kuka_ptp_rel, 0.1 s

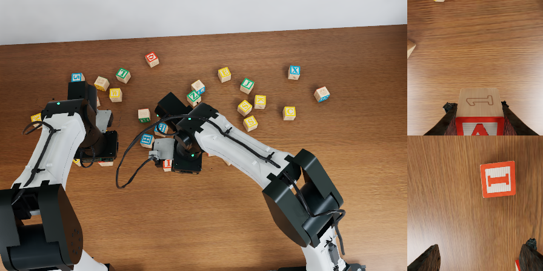R joints 42 120 93 -55 -12 -42, 298 68 88, -4 24 -97, 99 -8 -6, 50. L joints 3 103 74 -61 0 4, 320 264 95, -2 0 -100, -2 -100 0, 30. Camera 36 15 924, 37 -1 -93, -5 -100 -1

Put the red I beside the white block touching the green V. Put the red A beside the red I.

R: PTP_REL {A1 -1.08, A2 -2.27, A3 -3.36, A4 0.54, A5 0.44, A6 0.26}
R: GRIP(50.3)
L: PTP_REL {A1 -1.27, A2 0.05, A3 0.07, A4 -0.03, A5 -0.14, A6 -1.31}
L: GRIP(19.3)
